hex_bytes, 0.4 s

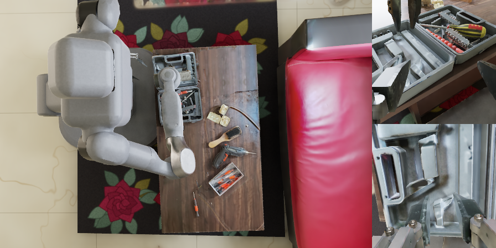R -118 1905 229, -2 98 18, 15 18 -97, 28. L -263 1877 238, 78 41 -47, -51 0 -86, 72. Camera 1992, -3 100 0, 100 3 0

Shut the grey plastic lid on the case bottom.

7065FC89E88872085DAE7800800800800800800310
